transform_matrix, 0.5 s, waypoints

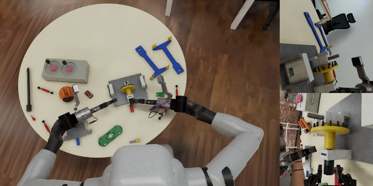R 404 0 75, 30 85 -43, 10 -47 -88, 29. L 416 118 87, 40 -89 -23, -23 -34 91, 37. Camera 63 -4 1176, 33 -2 -94, -11 -99 -2
right matrix: 0.949 0.099 0.300 0.404 -0.220 -0.471 0.854 0.000 0.226 -0.876 -0.425 0.075; gripper: 0.029
left matrix: 0.887 -0.228 0.401 0.416 0.314 -0.336 -0.888 0.118 0.337 0.914 -0.226 0.087; gripper: 0.037

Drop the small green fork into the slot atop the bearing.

right matrix: 0.950 0.097 0.297 0.384 -0.219 -0.469 0.855 -0.059 0.222 -0.878 -0.425 0.104; gripper: 0.028
left matrix: 0.888 -0.227 0.400 0.416 0.314 -0.335 -0.888 0.118 0.335 0.914 -0.227 0.087
